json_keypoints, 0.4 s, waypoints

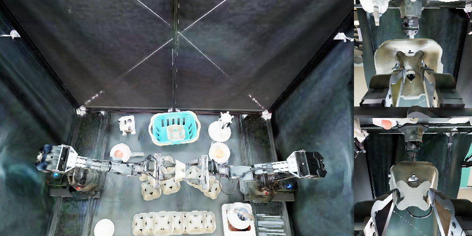R 2 -56 248, 0 100 -3, -100 0 1, 54. L 5 -23 253, 2 -100 1, 100 2 0, 23. Camera -223 -3 1254, 44 -1 -90, 2 -100 2
{"right": {"points": [1.1, -176.4, 251.5, 38.5, -56.6, 247.9, -35.3, -56.3, 248.3]}, "left": {"points": [3.5, 96.8, 252.0, 26.8, -22.8, 253.2, -15.9, -23.5, 253.3]}}

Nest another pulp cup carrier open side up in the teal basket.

{"right": {"points": [1.3, -176.5, 251.1, 22.4, -56.6, 247.5, -18.6, -56.4, 247.8]}, "left": {"points": [2.9, 93.8, 248.7, 25.0, -26.0, 249.0, -17.4, -26.3, 249.2]}}
